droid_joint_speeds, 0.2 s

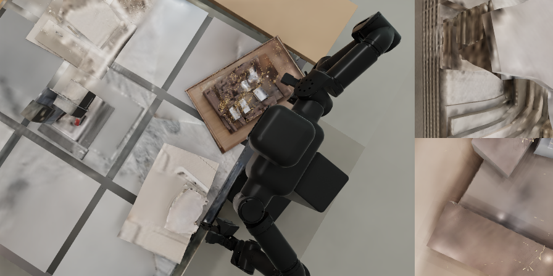R joints -36 -112 121 -137 -82 13 -27, -13 -395 71, 0 0 -100, 4 -100 0, 0. L joints 90 22 21 -113 38 -17 -3, 40 454 62, 73 14 -66, 19 -98 -1, 0. Camera 203 180 1386, 5 -9 -99, -84 -54 1

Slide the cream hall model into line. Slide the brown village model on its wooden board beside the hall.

[-0.06, 0.26, 0.14, 0.20, -0.09, -0.16, -0.05, 1.00, -0.01, 0.02, 0.01, -0.02, 0.02, 0.03, 0.02, 1.00]
